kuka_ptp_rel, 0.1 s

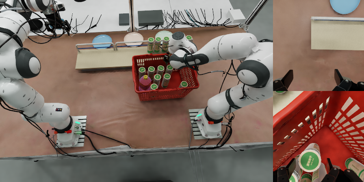R joints 15 -8 20 -145 -7 139 81, 386 -283 171, 9 -8 -99, -67 -75 1, 70. L joints -2 3 0 -96 0 93 -4, 549 496 398, -9 0 -100, 1 -100 0, 89. Camera -293 11 1165, 44 -1 -90, -6 -100 -2

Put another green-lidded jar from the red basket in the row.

R: GRIP(69.6)
L: GRIP(88.8)
